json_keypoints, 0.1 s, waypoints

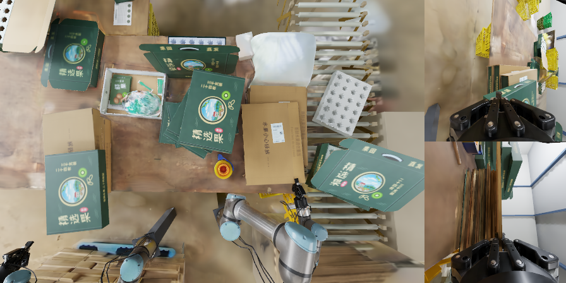R 120 -809 155, 99 -17 1, -1 0 100, 9. L 342 691 339, 61 -18 -77, 74 -21 64, 0. Camera 448 -354 1225, 8 -3 -100, -34 -94 0
{"right": {"points": [2.1, -788.8, 154.1, 120.5, -808.6, 140.3, 120.3, -808.7, 169.4]}, "left": {"points": [268.2, 712.7, 431.2, 348.9, 688.4, 345.2, 334.1, 692.7, 332.5]}}

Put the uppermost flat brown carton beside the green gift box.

{"right": {"points": [-11.1, -693.9, 155.1, 101.3, -736.0, 145.7, 101.2, -736.0, 165.9]}, "left": {"points": [267.2, 711.4, 431.7, 348.7, 688.3, 346.1, 333.7, 692.5, 333.1]}}
